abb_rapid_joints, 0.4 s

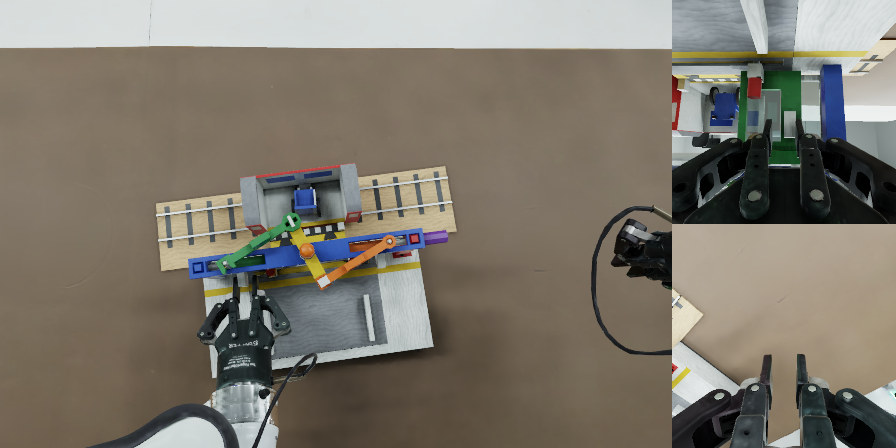R joints 92 -50 -66 -114 -43 88 73, 494 -384 259, 0 0 -100, -59 -81 0, 20. L joints 59 42 -110 -152 113 104 59, 469 147 141, 86 10 -49, -12 99 0, 26. Camera 454 15 873, 15 -1 -99, 0 -100 1
T_ROB_R: MoveAbsJ [92.3,-49.9,-65.8,-114.4,-43.4,88.4,73.1], vmax, fine, tool0;
T_ROB_R: g_MoveTo 19.7;
T_ROB_L: MoveAbsJ [59.2,42.2,-110.2,-151.9,112.6,103.7,59.1], vmax, fine, tool0;
T_ROB_L: g_MoveTo 25.6;

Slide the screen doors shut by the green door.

T_ROB_R: g_MoveTo 19.4;
T_ROB_L: MoveAbsJ [58.6,41.5,-109.7,-151.5,111.6,103.6,58.7], vmax, fine, tool0;
T_ROB_L: g_MoveTo 25.4;
